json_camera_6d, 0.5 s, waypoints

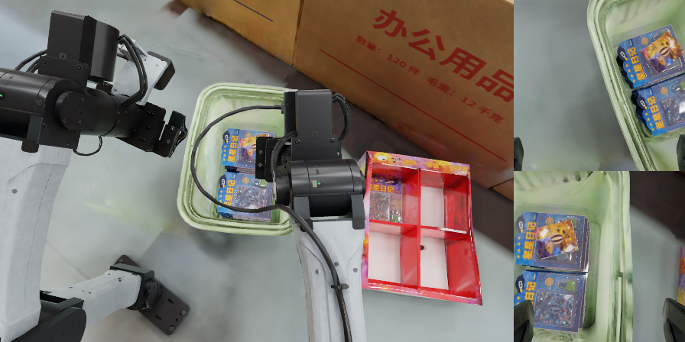R 64 -30 571, 1 -19 98, 100 3 0, 85. L -169 -82 548, 21 -7 98, 90 40 -16, 98. Camera 783, 0 -34 -94
{"right": {"position": [0.064, -0.030, 0.571], "rotation": [0.027, -0.980, -0.195, 1.000, 0.027, -0.001], "gripper": 0.085}, "left": {"position": [-0.169, -0.082, 0.548], "rotation": [0.374, -0.916, -0.147, 0.904, 0.396, -0.164], "gripper": 0.098}}

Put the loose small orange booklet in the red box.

{"right": {"position": [0.010, -0.075, 0.668], "rotation": [-0.144, -0.980, -0.141, 0.987, -0.152, 0.047], "gripper": 0.085}, "left": {"position": [-0.170, -0.082, 0.548], "rotation": [0.371, -0.917, -0.146, 0.905, 0.392, -0.163], "gripper": 0.098}}
